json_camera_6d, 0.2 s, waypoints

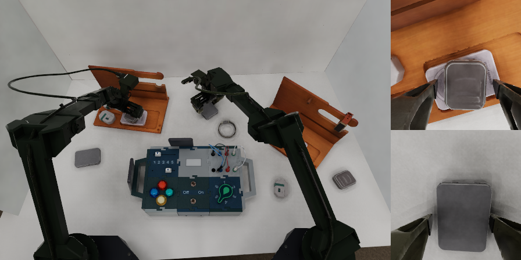R 44 -91 1008, -10 40 91, 79 -52 32, 68. L -245 -64 965, 14 22 97, 90 38 -22, 65. Camera 871, -2 -46 -89
{"right": {"position": [0.044, -0.091, 1.008], "rotation": [-0.604, -0.752, 0.264, 0.791, -0.525, 0.316], "gripper": 0.068}, "left": {"position": [-0.245, -0.064, 0.965], "rotation": [0.415, -0.899, 0.140, 0.898, 0.381, -0.218], "gripper": 0.065}}

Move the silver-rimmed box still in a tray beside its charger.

{"right": {"position": [0.044, -0.092, 1.007], "rotation": [-0.599, -0.754, 0.269, 0.795, -0.517, 0.318], "gripper": 0.050}, "left": {"position": [-0.244, -0.064, 0.965], "rotation": [0.418, -0.898, 0.138, 0.897, 0.384, -0.219], "gripper": 0.039}}
